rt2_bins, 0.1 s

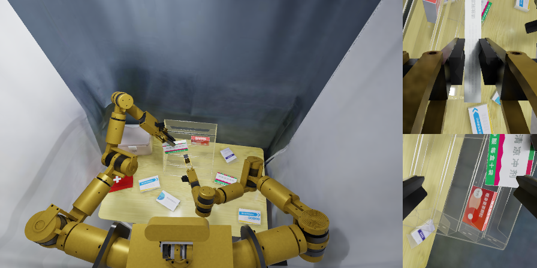R 414 9 294, 80 21 -57, 52 25 82, 91. L 518 95 335, -13 -58 -81, -97 -9 22, 15. Camera -111 -49 1466, 52 -1 -86, 1 -100 2

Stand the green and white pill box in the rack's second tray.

0 128 128 128 129 127 128 0 142 124 134 136 112 120 228
